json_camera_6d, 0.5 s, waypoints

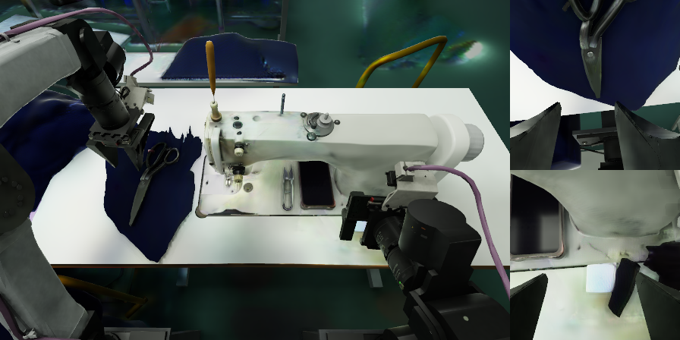R 225 86 504, 5 -48 88, 100 6 -3, 87. L -277 -19 546, 3 57 82, 99 12 -11, 53. Camera 558, -1 -52 -86
{"right": {"position": [0.225, 0.086, 0.504], "rotation": [0.039, -0.877, -0.478, 0.998, 0.060, -0.030], "gripper": 0.087}, "left": {"position": [-0.277, -0.019, 0.546], "rotation": [0.162, -0.816, 0.556, 0.986, 0.118, -0.115], "gripper": 0.053}}

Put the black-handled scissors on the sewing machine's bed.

{"right": {"position": [0.272, 0.083, 0.463], "rotation": [0.000, -0.901, -0.435, 1.000, 0.007, -0.015], "gripper": 0.087}, "left": {"position": [-0.272, -0.012, 0.605], "rotation": [0.219, -0.740, 0.636, 0.975, 0.191, -0.114], "gripper": 0.052}}
